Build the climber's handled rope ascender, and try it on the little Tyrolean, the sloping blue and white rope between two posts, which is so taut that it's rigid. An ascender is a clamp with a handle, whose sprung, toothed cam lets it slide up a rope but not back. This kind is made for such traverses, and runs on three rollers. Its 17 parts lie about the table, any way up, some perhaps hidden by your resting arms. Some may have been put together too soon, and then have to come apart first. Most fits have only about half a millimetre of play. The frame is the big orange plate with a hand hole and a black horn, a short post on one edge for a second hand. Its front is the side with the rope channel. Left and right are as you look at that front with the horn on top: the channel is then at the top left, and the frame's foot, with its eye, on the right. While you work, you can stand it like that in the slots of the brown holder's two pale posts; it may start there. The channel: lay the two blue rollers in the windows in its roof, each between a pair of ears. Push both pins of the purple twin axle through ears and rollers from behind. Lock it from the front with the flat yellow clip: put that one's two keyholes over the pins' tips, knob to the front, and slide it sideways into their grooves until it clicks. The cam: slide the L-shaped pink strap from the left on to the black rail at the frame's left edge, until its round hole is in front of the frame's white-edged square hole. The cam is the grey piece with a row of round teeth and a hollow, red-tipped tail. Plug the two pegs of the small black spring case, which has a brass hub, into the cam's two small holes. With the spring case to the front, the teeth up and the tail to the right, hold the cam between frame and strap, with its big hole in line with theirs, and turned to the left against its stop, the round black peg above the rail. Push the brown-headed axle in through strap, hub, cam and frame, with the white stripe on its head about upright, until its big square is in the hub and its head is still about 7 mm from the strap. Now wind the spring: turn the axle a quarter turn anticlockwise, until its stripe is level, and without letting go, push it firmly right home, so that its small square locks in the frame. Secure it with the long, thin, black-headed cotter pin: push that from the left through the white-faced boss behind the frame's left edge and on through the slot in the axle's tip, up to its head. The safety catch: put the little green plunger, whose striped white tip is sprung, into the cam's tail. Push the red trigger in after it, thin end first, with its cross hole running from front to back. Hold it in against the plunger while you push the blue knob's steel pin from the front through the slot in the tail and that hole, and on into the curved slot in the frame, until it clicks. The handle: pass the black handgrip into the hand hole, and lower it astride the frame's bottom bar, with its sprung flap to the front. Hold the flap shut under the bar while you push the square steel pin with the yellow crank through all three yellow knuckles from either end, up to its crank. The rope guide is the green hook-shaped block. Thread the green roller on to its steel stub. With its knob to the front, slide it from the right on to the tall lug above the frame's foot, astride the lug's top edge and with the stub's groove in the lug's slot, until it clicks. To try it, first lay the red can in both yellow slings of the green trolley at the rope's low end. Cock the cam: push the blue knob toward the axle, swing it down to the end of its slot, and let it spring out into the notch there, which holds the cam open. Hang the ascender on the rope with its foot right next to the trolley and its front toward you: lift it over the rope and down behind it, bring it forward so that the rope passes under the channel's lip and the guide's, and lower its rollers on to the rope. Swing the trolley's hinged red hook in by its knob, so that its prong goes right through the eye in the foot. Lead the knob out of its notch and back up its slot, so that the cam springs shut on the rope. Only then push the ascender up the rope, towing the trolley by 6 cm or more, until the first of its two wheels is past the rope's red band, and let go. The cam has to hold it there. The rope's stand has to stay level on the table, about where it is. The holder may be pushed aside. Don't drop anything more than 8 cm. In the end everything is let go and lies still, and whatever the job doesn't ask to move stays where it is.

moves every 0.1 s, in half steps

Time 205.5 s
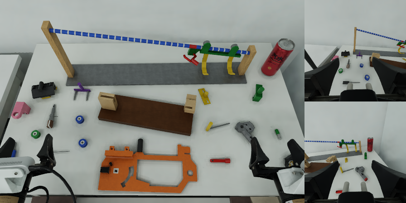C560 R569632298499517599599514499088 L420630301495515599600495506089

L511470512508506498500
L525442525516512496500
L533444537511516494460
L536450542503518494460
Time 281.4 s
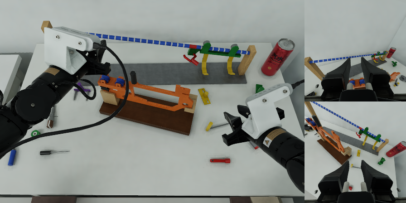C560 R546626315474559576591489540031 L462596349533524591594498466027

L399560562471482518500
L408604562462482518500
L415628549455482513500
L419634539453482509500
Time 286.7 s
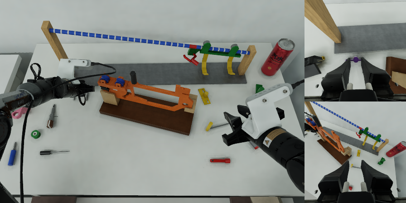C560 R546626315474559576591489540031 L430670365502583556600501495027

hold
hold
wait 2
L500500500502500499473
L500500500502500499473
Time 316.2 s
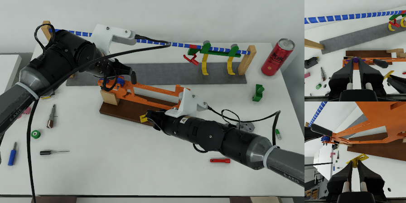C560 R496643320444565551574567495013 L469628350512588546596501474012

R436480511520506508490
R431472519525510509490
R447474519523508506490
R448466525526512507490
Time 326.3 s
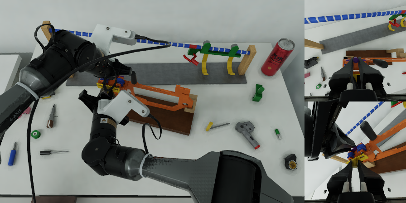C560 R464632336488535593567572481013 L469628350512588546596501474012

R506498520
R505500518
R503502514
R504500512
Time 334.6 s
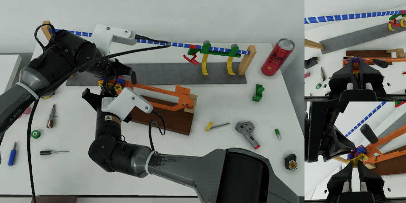C560 R465632337485534593568572485012 L469628350512588546596501474012

R518502495
R520500494499506498490
R520500494499508498490
R520502494499508498490
R520502494499508498490
R520502494499508498490
R520500494499508498490
R520502494499508498490
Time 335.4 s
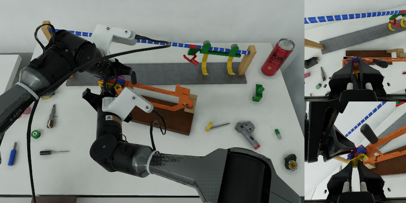C560 R465632337484534593568572485012 L469628350512588546596501474011

R518500495500508500490
R518500495500508500490
R516500496500508500490
R510500497
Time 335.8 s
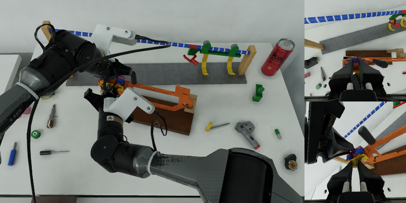C560 R466632337485534593568572484012 L469628350512588546596501473011

R508500498
R508500498
R508500498
R508500498
R508500498
R508500498
R508500498
R508500498
R508500498
R504500498500502500490 L498500501500500500514
R500500500500500500490 L498500501500500500512
R500500500500500500515 L493486488498500501509
R500500500500500500515 L493468483500498500500
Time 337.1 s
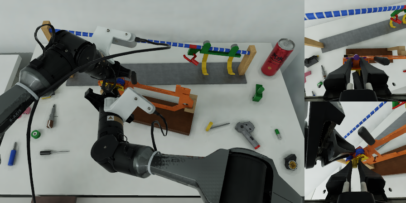C560 R468632338487534593567572483020 L468628348510589543596502473023

R500500500500500500511 L493468483
R486500478500494500500 L498466492
R487500466499492498500 L507460510511500494500
R488500461499494498500 L510458515514500493500
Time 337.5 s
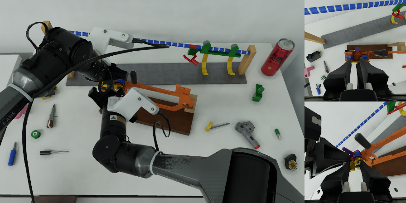C560 R470631337490533594567572481026 L466626345508591540596503473023

R487502462498494496500 L512462514514500493500
R480506466498492496500 L510466515514500493500
R462500463498484501500 L510472515512500493500
R454494461499480503500 L510474515511500494500
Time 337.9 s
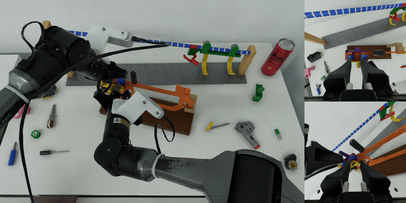C560 R474631336495534594567571478026 L466624344509590542596503473023

R452492460499480503500 L510478515511500494500
R450492461497480504500 L511478517511500494500
R453496466497480504500 L509478518511500494500
R455500470498480501500 L508480516511498494500
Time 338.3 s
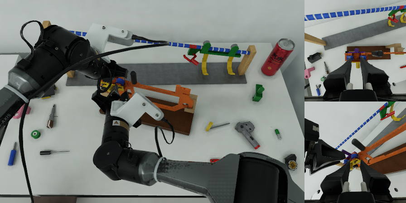C560 R473629333494534594566572479026 L467623345510590543596502473023

R454502472498480501500 L507484512507498496500
R452504473498482501500 L504490507
R452504473498482501500 L502496504
R453504475498482501500
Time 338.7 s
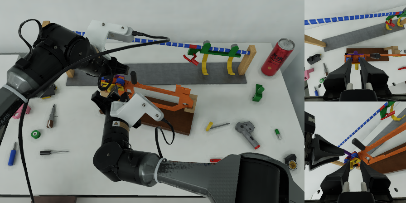C560 R473629332492534594567572479026 L468621346512588545596501474023

R457504480500482500500
R468502487500488500500
R481500494500492500500
R491500500
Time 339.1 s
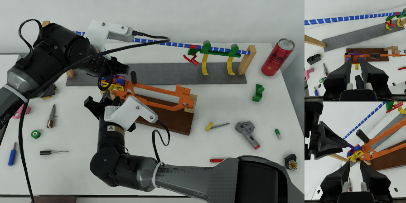C560 R468630330486535593567572483026 L468621346512588545597501474023

hold
hold
hold
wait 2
R526506484501502493500 L480500501502510512500
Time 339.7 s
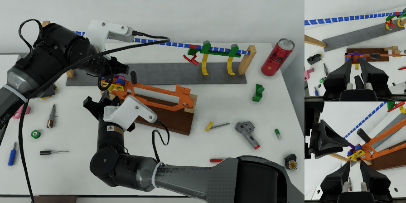C560 R468630330486535593568572484026 L467621346511588546596501474023

R547512469500504487500 L461500503505520522500
R572498457501502488500 L438494506509538538540
R586478452499500494500 L420488506511548551540
R607450484501506506500 L402484507510558562538
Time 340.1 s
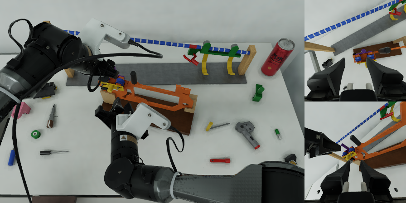C560 R476630324486536592572567484026 L462620347506587549589517458057

R623430519503512514500 L389486504508564570519
R634432549505520518500 L370504506498564578507
R639442562507522517500 L360520509489562583500
R639454562507522514500 L353550508476550578500
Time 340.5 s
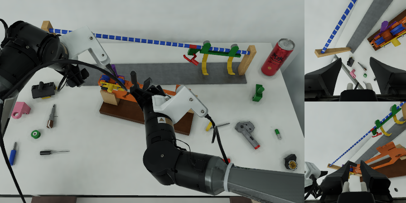C560 R499615331492531595562576481026 L441619350489585552550550429075

R638462560507522512500 L352572506467542574500
R637468554507522512500 L352594499457532564500
R636472548507522512500 L356606493451526557500
R631478537506518511500 L359608482447522549500
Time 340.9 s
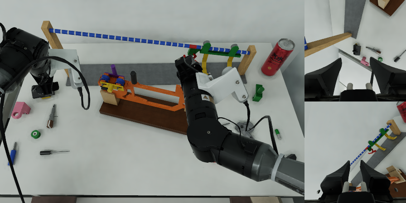C560 R523606340502525597552582478026 L419633350469587538519545413075

R623482532506512511500 L359608473445520545500
R606480521509504509500 L368602461443518537500
R593474514512496510500 L375598451443518533500
R556474504512484505500 L396582449448516525500
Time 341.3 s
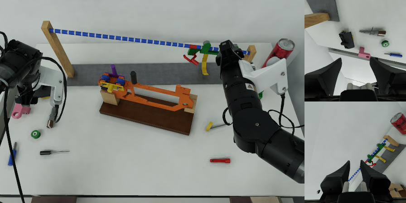C560 R542597343503516599546587484026 L400649346456588520501522403075

R525478496511474503500 L411570447452514521500
R485498490504466498500 L434552451460508514500
R463512486497460495500 L449540455465506512500
R442534481488456490500 L464526462475502509500
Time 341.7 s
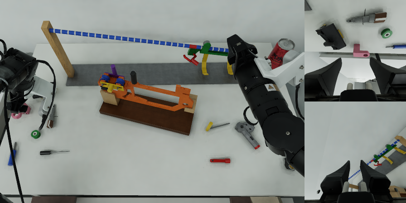C560 R541592340483510598549587500026 L392657343453587511493508401075

R432548475481454490500 L475516466481498508500
R428568470473456487500 L481508469485496506500
R430580467467458486500 L484506470485496506500
R446592463463466481500 L484506470485496506500
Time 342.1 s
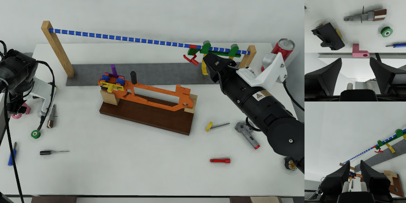C560 R530598334460521589558581507026 L391658343452587510492507401075

R462596459458470481500 L484506470485496506500
R490598455457480480500 L485506472487496505500
R507598453455488479500 L491504478490496503500
R534596453453500480500 L495502487494498501500
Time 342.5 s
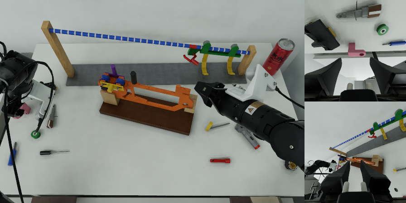C560 R526612324451546574572570504026 L389658340451587505493502400075

R553594454453506480500 L499500494
R576586451457518482500
R588580449458524484500
R603562448468536490500
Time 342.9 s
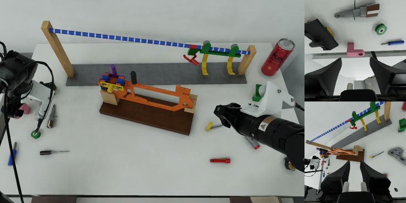C560 R542625313468570564584552486026 L389658339450587504494501400075

R612548447475544495500
R606516473497548504500
R596494501517548507500
R553504531512536510500
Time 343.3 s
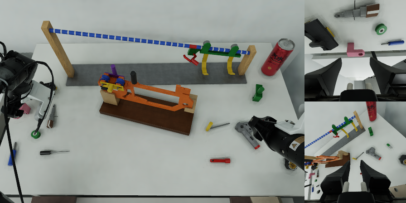C560 R560626307487571569583546468026 L389658339450587504494501400075

R517524550502522512500
R491544548490512515500
R480560540481506515500
R479550529483506516500
